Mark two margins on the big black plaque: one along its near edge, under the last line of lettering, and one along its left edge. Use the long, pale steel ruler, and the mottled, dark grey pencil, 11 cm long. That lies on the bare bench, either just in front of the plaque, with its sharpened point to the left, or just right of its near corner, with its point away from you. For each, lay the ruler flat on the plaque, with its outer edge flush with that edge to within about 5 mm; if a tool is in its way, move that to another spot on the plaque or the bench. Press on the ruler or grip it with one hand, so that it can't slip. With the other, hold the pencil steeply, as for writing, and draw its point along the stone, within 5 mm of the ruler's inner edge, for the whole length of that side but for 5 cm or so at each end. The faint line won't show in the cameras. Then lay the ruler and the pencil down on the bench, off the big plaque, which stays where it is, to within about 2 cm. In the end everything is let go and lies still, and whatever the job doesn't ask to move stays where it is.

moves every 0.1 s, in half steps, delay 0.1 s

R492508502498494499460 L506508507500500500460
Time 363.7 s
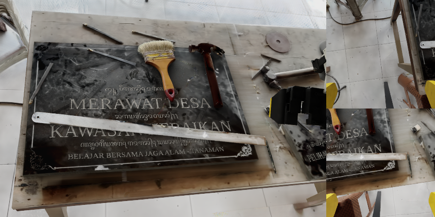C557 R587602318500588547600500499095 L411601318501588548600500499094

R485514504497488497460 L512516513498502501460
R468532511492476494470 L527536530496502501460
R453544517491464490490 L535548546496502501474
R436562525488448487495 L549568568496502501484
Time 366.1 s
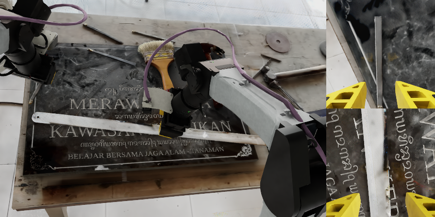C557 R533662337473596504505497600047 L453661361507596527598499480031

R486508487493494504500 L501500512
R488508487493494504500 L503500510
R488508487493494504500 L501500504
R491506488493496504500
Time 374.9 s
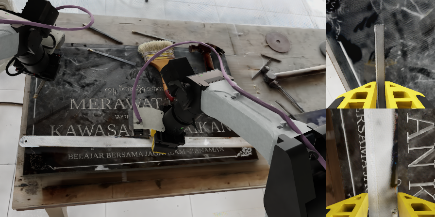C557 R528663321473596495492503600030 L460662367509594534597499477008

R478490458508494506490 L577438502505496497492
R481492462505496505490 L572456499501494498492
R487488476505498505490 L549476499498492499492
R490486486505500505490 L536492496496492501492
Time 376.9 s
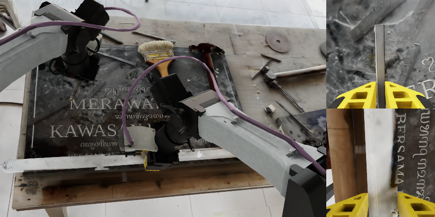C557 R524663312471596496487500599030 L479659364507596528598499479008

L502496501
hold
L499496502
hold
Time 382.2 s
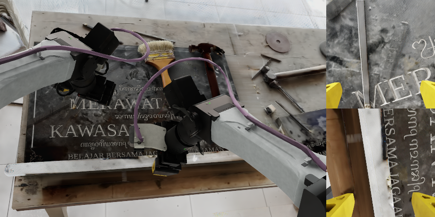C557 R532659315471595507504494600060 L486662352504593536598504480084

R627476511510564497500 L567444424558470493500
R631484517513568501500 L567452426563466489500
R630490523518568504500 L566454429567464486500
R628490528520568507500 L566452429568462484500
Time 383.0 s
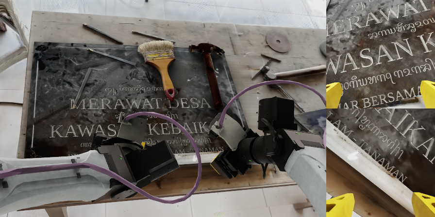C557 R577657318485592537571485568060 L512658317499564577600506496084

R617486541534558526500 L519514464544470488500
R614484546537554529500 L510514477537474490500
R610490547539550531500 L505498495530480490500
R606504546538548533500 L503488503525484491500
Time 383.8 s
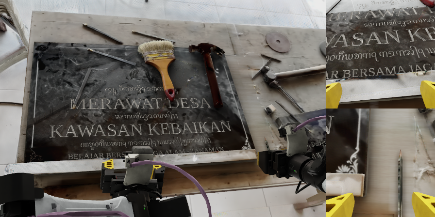C557 R612665323493578563599498514060 L515664310493549587600500508084

R527504532522506506500 L502488506508496500500
R520498528519502503500 L499490504509496502500
R512490522515498500500 L499490504507496502500
R507490517513498501500 L499494502
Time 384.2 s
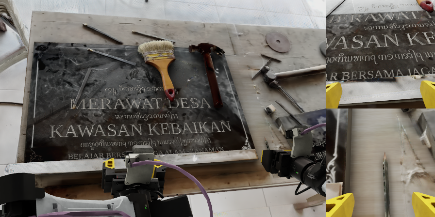C557 R615667326493574567600500510060 L515663310492546588600499510084

R502490514509498502500 L498496501
R501492512509498502500
R501494510507498502500
R501494510507498502500
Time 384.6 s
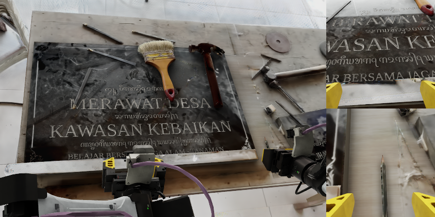C557 R615666326493572569600500510060 L515662311490545589599500511084

R500496508506498500500
R502496506
R501496504
hold
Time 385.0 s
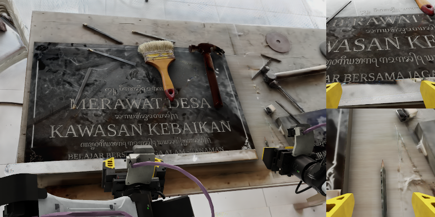C557 R616665327493570571599500510060 L515662311490545589599500511084

hold
hold
hold
R499502498498500501460 L500506500
R499502498498500501460 L500510500
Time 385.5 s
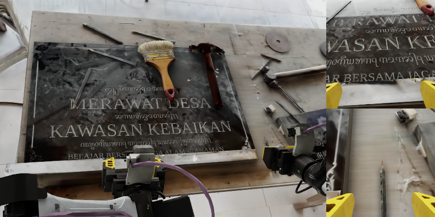C557 R615665328493570571599500511042 L515662311490545589599500511084

R499502498498500501475 L500518500
R499502498498500501495 L500526500
R500508500 L500532500
R500514500 L500534500
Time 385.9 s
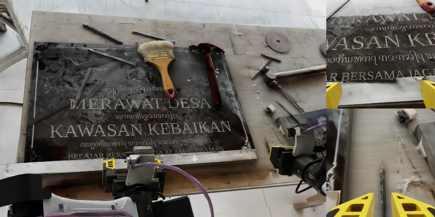C557 R615665328492570571599500511017 L515664311490545589599500511084

R500524500498498501500 L496530499
R501526502 L493526498
R501522504 L493520498
R503516505 L493516498
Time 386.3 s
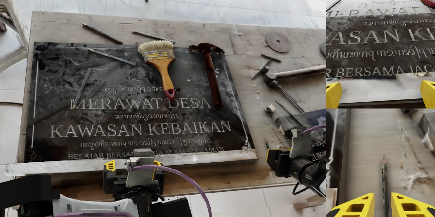C557 R615670327491572569599503511017 L516667311491545589599500511084

R504510507505496495500 L493514498
R504512507505496495500 L493514498
R504510507505496497500 L493514498
R503510505505498497500 L491514498
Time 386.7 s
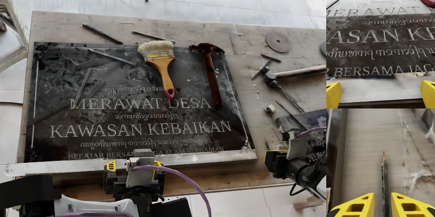C557 R615673327491572569599503511017 L516668311491545589599499511084

R503508505505498495500 L493510498
R502506506503498495500 L496508499
R501506504 L496508499
R501506502 L496508499
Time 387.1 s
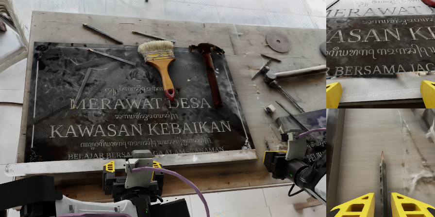C557 R616674328491571570599501511017 L515668311491544590599499511084

R500506500 L496508499
R498506499 L497508497
R498506499 L497508497
R499506498 L499506496
R499506498 L497506497
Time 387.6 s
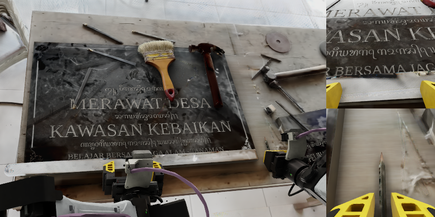C557 R616674328491570571599501511017 L515668311491543590599499511084

R499506496 L499506496
R499506496 L499506498
R501506496 L499506498
R501506496 L499504498
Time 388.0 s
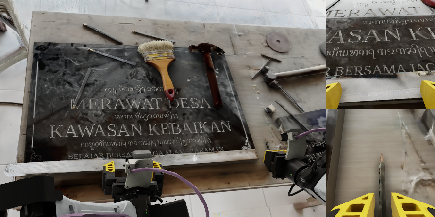C557 R616674328491570571599500512017 L515668311491543590599499511084

R501506496 L499504496
R499506496 L499504496
R499506496 L499504498
R499506496 L499504498
R501506496498500501484 L499504498
R501506496498500501484 L499504498
R499506496498500501495 L499504498
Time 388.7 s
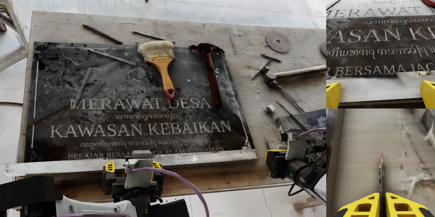C557 R616674328492570571599500512006 L515668311491543590599499511084

R497506497498500501495 L499504498
R497506497498500501495 L499504498
R497506497 L499504498
R499506496 L499504498
R498506494 L499504498
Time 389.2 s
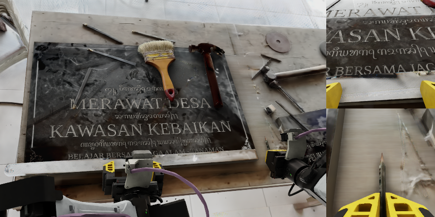C557 R616674328492570571599500512006 L515668311491543590599499510084

R498506494 L499504498
R497506497 L499504498
R497506497 L499504498
R497506497 L499504498
R499506496 L499504498
R501492502500500500495 L499504498
R504478507506498498496 L499504498
R506454513509498495496 L499504498
R507432519513498494496 L499504498
R497396528515496494496 L499504498
R496362538519496493496 L499504498
R478342543516498498496 L499504498
R458344538510500506496 L499504498
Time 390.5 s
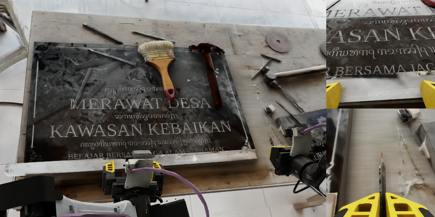C557 R615661330492568573599497513006 L515668311491543590599499510084

R427364528496504518496 L499504496
R408380520488510524496 L499504496
R403404518484512527496 L499504498
R410420512484514525496 L499504498
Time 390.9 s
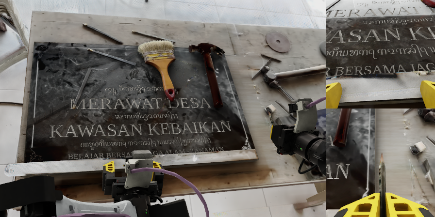C557 R601646335486571569599505514006 L515668311491543590599500510084

R420432509484518525496 L499504498
R421440513485518523496 L499504498
R418440518489518522496 L499504498
R416442520490518523496 L499504498
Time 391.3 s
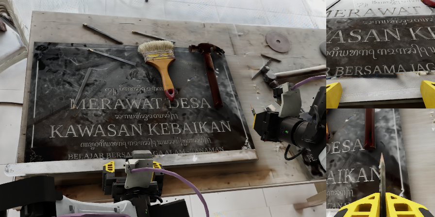C557 R587642336481578559598517509006 L515668311491543590599500510084

R439446519494516518496 L499504498
R439452520494516518496 L499504498
R433456520491516519496 L499504498
R415454523489516522496 L499504498
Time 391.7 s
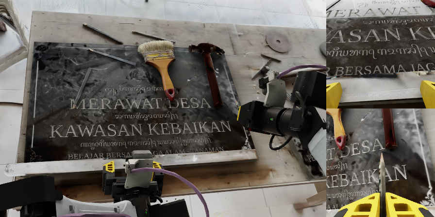C557 R576640337478582553597525502006 L515668311491543590599500510084

R433454522495514520496 L499504498
R434454518495516520496 L499504498
R430456517491516521496 L499504498
R412456519489516522496 L499504496
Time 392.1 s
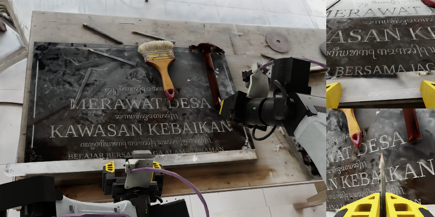C557 R565640338474585545594532494006 L515668311491543590599500510084

R426456518494512518496 L499504498
R429460513493514519496 L499504498
R426460511489516520496 L499504498
R410458514487516522496 L499504498
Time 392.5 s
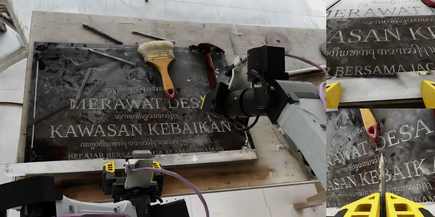C557 R553639339470587538592537487006 L515668311491543590599500510084

R425460512491512519496 L499504498
R427460507489514520496 L499504498
R422460504487516522496 L499504498
R404460503485514523496 L499504498
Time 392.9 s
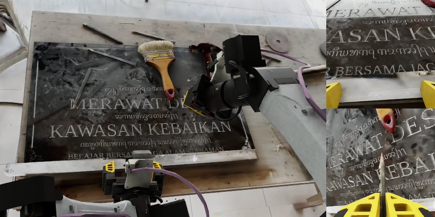C557 R542639339467589530589541478006 L515668311491543590599500510084

R419462501489512522496 L499504498
R421460498487512522496 L499504496
R418460495485514523496 L499504498
R401458495481514524496 L499504498
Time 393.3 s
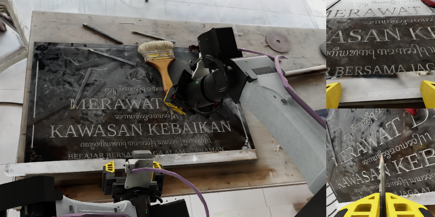C557 R531639338463590523585542470006 L515668311491543590599500510084

R415460494487510522496 L499504498
R416460489483512523496 L499504498
R417460485481512522496 L499504498
R401458485480512524496 L499504498
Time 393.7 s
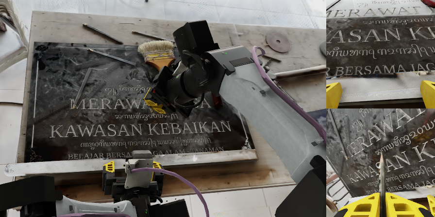C557 R519639337459590515581543461006 L515668311491543590599500510084

R415460485485508521496 L499504498
R420464480481510522496 L499504498
R418462479479512520496 L499504498
R403460476477512523496 L499504498
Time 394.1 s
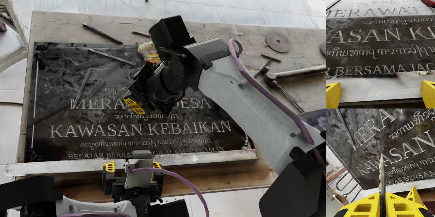C557 R508639334455589507577542453006 L515668311491543590599500510084

R418462479482510519496 L499504498
R420462474480510520496 L501504498
R420460472478512518496 L499504498
R405460470474512519496 L499504498
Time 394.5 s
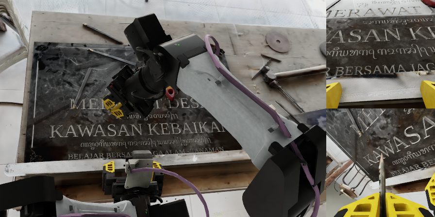C557 R497639330452588499573540445006 L515668311491543590599500510084

R420462472480508518496 L499504498
R421466467476508519496 L501504498
R423464467474510517496 L501504498
R408462465472510520496 L499504498
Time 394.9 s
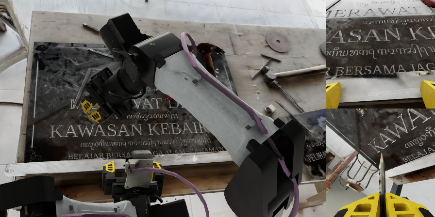C557 R486639326449585491570536438006 L515668311491543590599500510084

R423462467480508518496 L499504498
R424466462476508517496 L499504498
R420466465474510517496 L499504498
R413466468472510520496 L499504498
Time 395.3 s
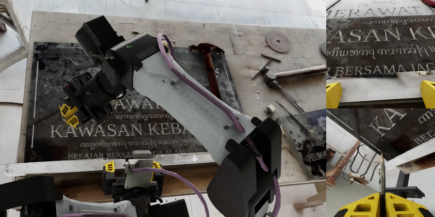C557 R475640321445582484566531432006 L515668311491543590599500510084

R416484458471508514496 L499504498
R425490458472508512496 L499504498
R435490466476508511496 L499504498
R451478480482506511496 L499504498
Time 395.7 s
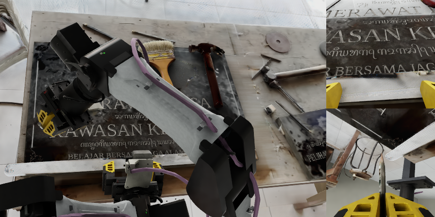C557 R465645315445579474564520425006 L515668311491543590599500510084

R461476486486506510496 L501504498
R466476488490504509496 L499504498
R471482483489504507496 L499504498
R470484481489502507496 L499504498
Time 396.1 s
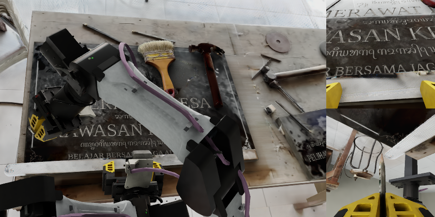C557 R462647314445579472561515423006 L515668311491543590599500510084

R473480484492502508496 L501504496
R476478488494500510496 L501504498
R481478491496500507496 L499504498
R483482490496500507496 L499504498
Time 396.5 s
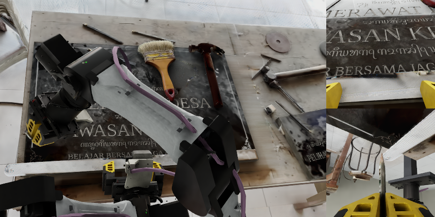C557 R461649313446579470561512421006 L515668311491543590599500510084

R482486488495500505496 L499504498
R482482488495500505496 L499504498
R483480490498500507496 L499504498
R485476492498500507496 L499504498
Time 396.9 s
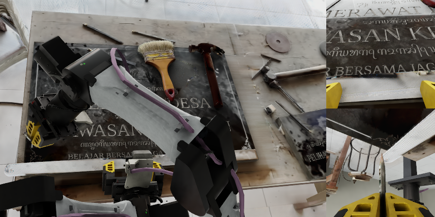C557 R461651312447579469561510421006 L515668311491543590599500510084

R486472493498500509496 L499504498
R486472493498500509496 L499504498
R486472493498500509496 L499504498
R486474493500498508496 L499504498
